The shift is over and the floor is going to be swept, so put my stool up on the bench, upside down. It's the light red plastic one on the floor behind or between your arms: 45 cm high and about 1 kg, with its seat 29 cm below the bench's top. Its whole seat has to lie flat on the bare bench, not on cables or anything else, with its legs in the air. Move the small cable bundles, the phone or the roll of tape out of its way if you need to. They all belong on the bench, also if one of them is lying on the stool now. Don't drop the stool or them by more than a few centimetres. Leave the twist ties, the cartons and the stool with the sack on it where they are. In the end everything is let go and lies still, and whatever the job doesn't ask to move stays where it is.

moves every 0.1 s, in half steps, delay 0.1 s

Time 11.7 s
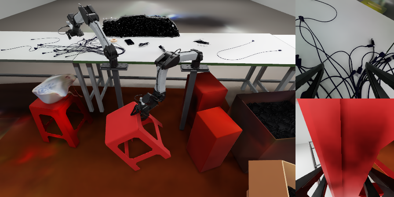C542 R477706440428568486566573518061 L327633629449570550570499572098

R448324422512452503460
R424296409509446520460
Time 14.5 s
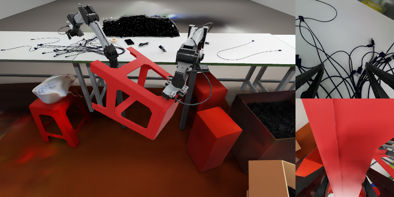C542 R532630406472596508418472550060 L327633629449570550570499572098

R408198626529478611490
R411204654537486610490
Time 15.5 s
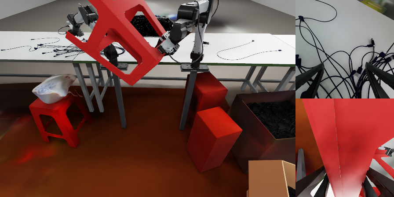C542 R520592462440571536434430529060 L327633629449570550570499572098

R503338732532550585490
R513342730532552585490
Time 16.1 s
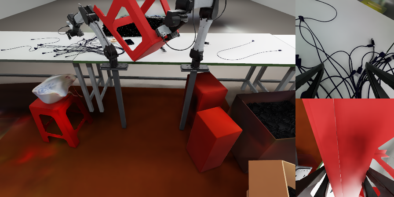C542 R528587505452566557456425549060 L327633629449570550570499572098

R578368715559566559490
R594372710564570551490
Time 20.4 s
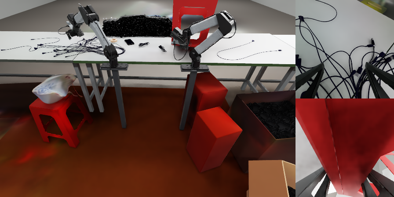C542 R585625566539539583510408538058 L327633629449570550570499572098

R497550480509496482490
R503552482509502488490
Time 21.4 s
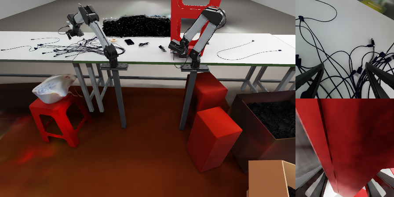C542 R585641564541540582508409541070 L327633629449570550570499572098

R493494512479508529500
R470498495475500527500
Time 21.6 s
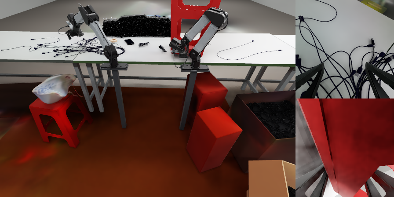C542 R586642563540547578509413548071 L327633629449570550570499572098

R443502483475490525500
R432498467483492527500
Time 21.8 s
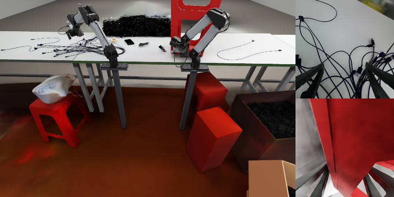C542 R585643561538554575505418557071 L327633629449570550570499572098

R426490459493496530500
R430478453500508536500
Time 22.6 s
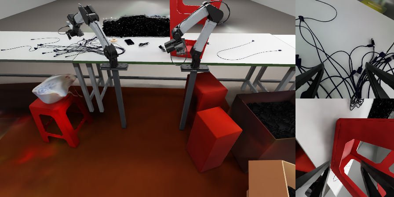C542 R572625543531553579494419558071 L327633629449570550570499572098

R504502464498546540500
R505514478495536530500
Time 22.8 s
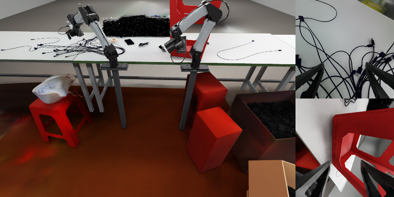C542 R572623541532555577505418556071 L327633629449570550570499572098

R505510482495528522500
R503508484495524518500
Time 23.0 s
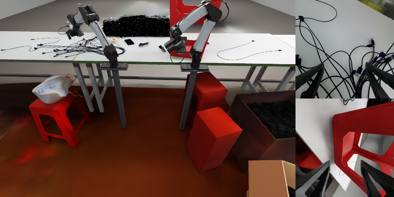C542 R572624541533556576509418556071 L327633629449570550570499572098

R503508486493522516500
R503508488495518512500
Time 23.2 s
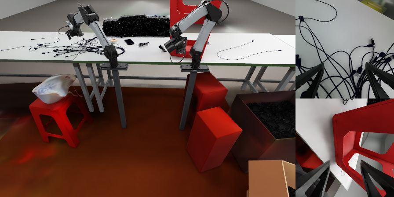C542 R572624540534557575513419557071 L327633629449570550570499572098

R504506492496514508500
R504504496498510506500
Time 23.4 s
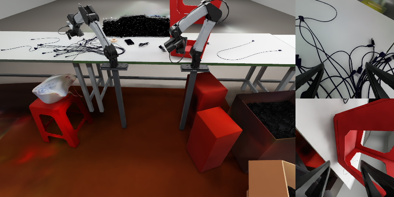C542 R572624539535559573517420557071 L327633629449570550570499572098

R502502498500506502500
hold
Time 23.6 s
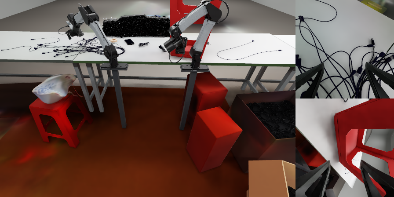C542 R572625539536560572520420557071 L327633629449570550570499572098

hold
hold
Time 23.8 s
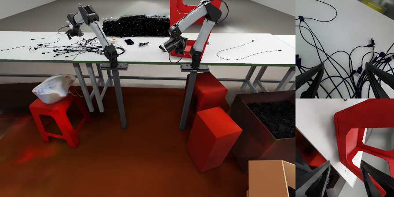C542 R572625539536560572520420557071 L327633629449570550570499572098

hold
hold
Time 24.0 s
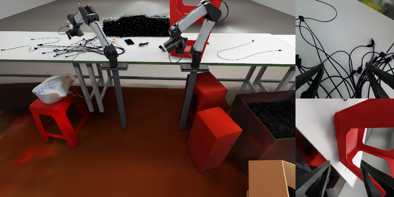C542 R572625539536560572520420557071 L327633629449570550570499572098

hold
hold
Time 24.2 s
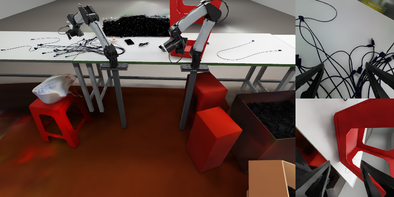C542 R572625539536560571520420557071 L327633629449570550570499572098

hold
hold
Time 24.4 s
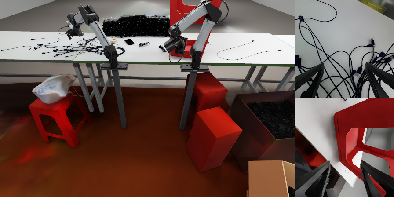C542 R572625539536560571520420557071 L327633629449570550570499572098

hold
hold
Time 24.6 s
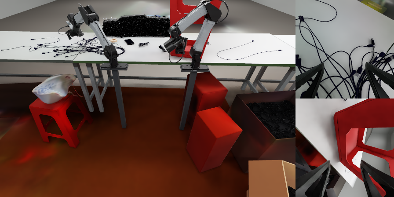C542 R572625539536560571520420557071 L327633629449570550570499572098

hold
hold
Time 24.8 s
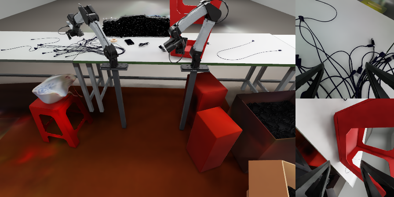C542 R572625539536560571520420557071 L327633629449570550570499572098

hold
hold
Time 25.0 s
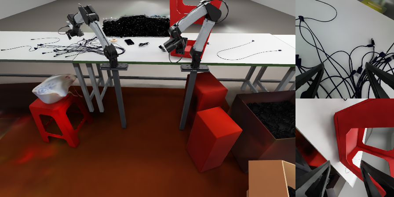C542 R572625539536560571520420557071 L327633629449570550570499572098

done
